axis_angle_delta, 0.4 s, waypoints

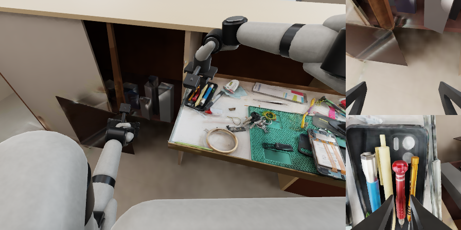R 582 -47 28, 0 0 -100, 45 89 0, 20. L 598 273 -195, 75 13 -65, -1 -98 -21, 89. Base. Camera 63 60 419, 70 -2 -71, -2 -100 1

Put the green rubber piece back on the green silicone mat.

right position: -1.3 0.6 3.5; rotation: -0.19 0.38 -0.91 1.0; gripper: 5.9
left position: 0.1 0.0 0.0; rotation: 0.78 -0.56 -0.26 0.1
base: 0.0 0.0 -0.1
